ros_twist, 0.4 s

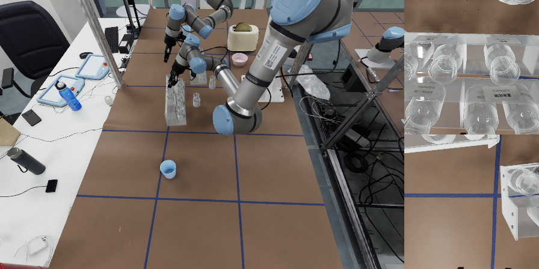R 637 -51 201, 34 -1 -94, 2 100 0, 51. L 596 143 159, 50 5 -87, -10 100 0, 39. Camera 367 1110 1000, 2 -58 -82, -100 -3 -1

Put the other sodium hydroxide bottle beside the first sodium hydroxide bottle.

right_twist: {linear: {x: 0.000, y: 0.000, z: 0.000}, angular: {x: 0.00, y: 0.00, z: 0.00}}
right_gripper: {position: 0.052}
left_twist: {linear: {x: 0.001, y: 0.000, z: 0.002}, angular: {x: 0.00, y: 0.00, z: 0.00}}
left_gripper: {position: 0.054}
